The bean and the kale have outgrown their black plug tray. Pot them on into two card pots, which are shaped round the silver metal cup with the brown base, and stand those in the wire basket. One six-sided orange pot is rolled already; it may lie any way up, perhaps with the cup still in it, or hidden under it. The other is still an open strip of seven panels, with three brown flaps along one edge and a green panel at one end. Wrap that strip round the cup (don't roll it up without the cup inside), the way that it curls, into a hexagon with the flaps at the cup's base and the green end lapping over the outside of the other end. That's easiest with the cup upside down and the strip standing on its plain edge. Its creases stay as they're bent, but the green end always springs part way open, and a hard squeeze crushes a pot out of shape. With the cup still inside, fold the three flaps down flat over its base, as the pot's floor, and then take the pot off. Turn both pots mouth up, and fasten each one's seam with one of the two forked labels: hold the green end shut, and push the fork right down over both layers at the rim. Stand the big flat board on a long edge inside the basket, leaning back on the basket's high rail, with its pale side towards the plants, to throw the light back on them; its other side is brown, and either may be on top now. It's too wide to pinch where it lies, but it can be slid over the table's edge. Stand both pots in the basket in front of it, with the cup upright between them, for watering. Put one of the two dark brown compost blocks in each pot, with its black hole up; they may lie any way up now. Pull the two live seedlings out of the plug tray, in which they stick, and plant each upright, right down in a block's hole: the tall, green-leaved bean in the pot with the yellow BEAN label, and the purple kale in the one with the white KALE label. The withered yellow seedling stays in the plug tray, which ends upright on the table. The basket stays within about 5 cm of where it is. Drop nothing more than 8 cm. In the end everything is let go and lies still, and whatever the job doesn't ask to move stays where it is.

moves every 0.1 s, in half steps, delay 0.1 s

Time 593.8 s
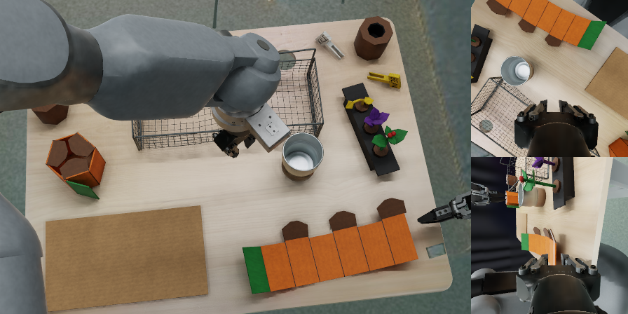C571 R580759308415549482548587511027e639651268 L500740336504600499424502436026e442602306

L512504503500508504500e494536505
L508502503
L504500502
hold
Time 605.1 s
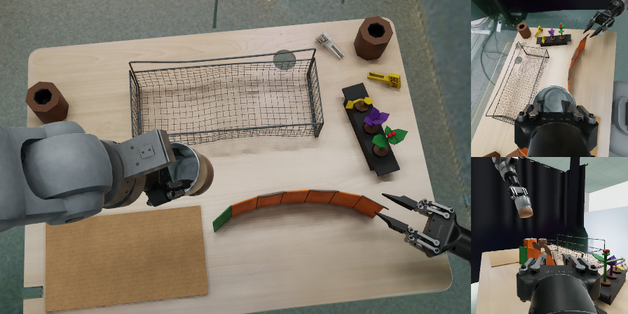C571 R558742315411496546546500589034e617686212 L479704315537587531535518408037e402567267

R463462509504492502510 L491490489499492486519
R453458512504490502510 L489486489500492482519
R443444515508488505508 L487486487500490480519
R461462511506492503500e489510507 L491490491501492486519
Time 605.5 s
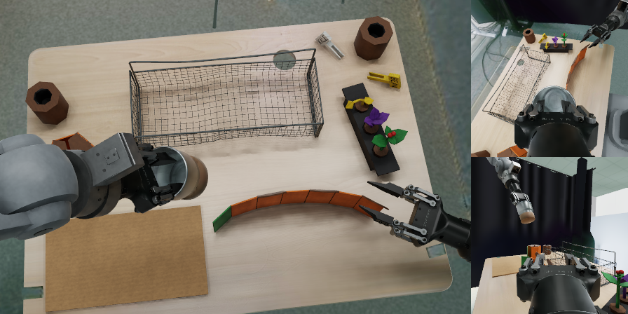C571 R548732317409492540540498591044e617686213 L476701313546582534544512411037e392571257

R461464511506492503510e487512509 L495492490501494484519
R451460512506490503510 L497490492504494480519
R440448517508488503507 L493492491506492478519
R457464510506492503500 L497494494503496484519
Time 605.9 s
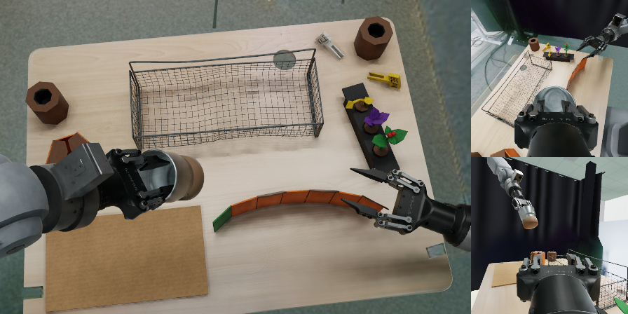C571 R541726319407490535535496593053e615688215 L475699312553576537549509413037e386575249

R457468508506490503520 L497496492503496484519
R447466510506488503520 L494490496506496480519
R435454515510486503515 L491494493504492476519e465548443
R455468508508490503500 L492494499503494484519e477534460
